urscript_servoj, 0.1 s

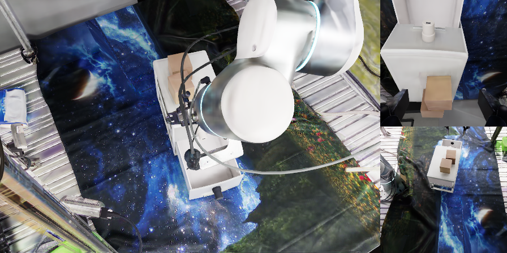R joints 29 -18 24 97 -21 -4 -24, 429 198 285, -7 -50 -87, 99 -15 0, 81. Camera 645 553 1000, -24 -40 -89, -88 48 2
servoj([0.5091, -0.3216, 0.4248, 1.6915, -0.3711, -0.0784, -0.4241])
rq_move(38)

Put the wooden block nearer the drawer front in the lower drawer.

servoj([0.5058, -0.3169, 0.4258, 1.7028, -0.3696, -0.0758, -0.4250])
rq_move(37)
